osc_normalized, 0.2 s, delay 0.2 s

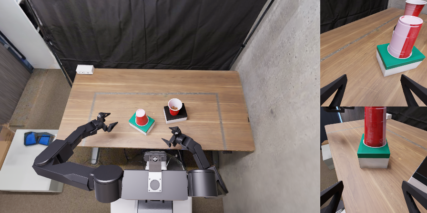R 358 -58 130, 50 80 -33, 85 -53 1, 91. L 446 316 176, 62 -69 -38, -74 -67 0, 88. Camera -81 -23 1340, 47 1 -88, 2 -100 0

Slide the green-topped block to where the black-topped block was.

done
